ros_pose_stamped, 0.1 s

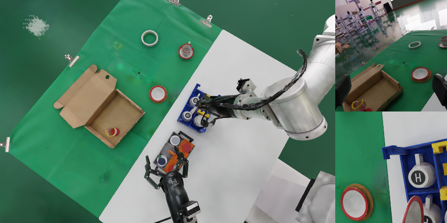R 366 -100 193, 42 5 -91, -90 10 -41, 5. L 398 131 266, 79 -59 -15, -60 -71 -37, 106. Camera 402 84 886, 8 -13 -99, -83 -55 0
right_pose: {position: {x: 0.3659, y: -0.0996, z: 0.1930}, orientation: {x: -0.658, y: 0.721, z: -0.127, w: 0.175}}
right_gripper: {position: 0.0048}
left_pose: {position: {x: 0.3979, y: 0.1312, z: 0.2655}, orientation: {x: 0.662, y: -0.372, z: 0.645, w: 0.082}}
left_gripper: {position: 0.1063}

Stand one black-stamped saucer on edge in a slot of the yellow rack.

right_pose: {position: {x: 0.3505, y: -0.1213, z: 0.1789}, orientation: {x: -0.688, y: 0.692, z: -0.154, w: 0.154}}
right_gripper: {position: 0.0000}
left_pose: {position: {x: 0.3979, y: 0.1311, z: 0.2654}, orientation: {x: 0.663, y: -0.372, z: 0.645, w: 0.082}}
left_gripper: {position: 0.1073}
